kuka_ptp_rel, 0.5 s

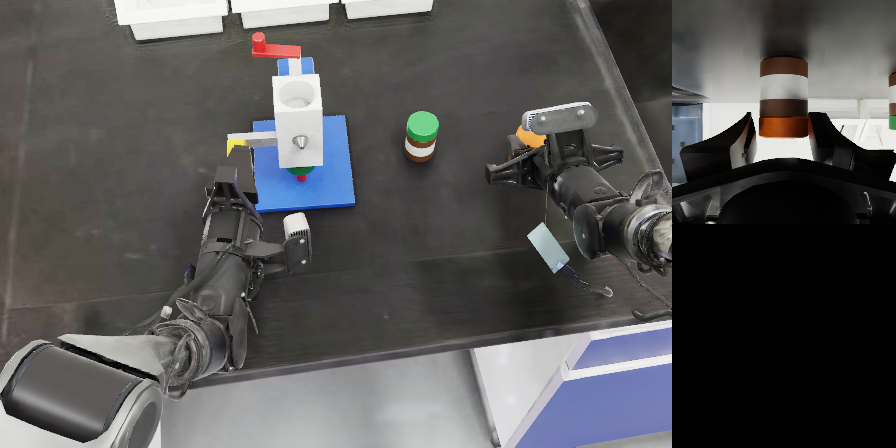R joints 2 129 -70 -1 -24 1, 573 -285 56, 89 3 -45, -4 100 0, 40. L joints -28 132 -66 -17 -63 98, 537 87 126, 98 -22 1, -1 -1 100, 20. Camera 13 50 819, 52 -7 -85, -14 -99 0

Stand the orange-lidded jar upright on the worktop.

R: PTP_REL {A1 -0.04, A2 0.02, A3 0.09, A4 -0.09, A5 -0.32, A6 0.00}
R: GRIP(60.4)
L: GRIP(17.8)
